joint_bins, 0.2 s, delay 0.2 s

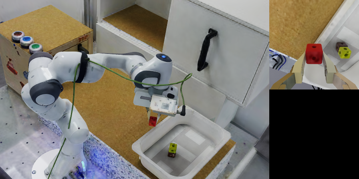R joints -16 -32 -20 -140 -17 106 -13, 278 -261 152, -8 -5 -100, 52 -86 0, 33. Camera -634 -852 1275, 59 47 -66, 67 -74 7

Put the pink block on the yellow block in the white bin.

127 138 122 137 128 130 120 0
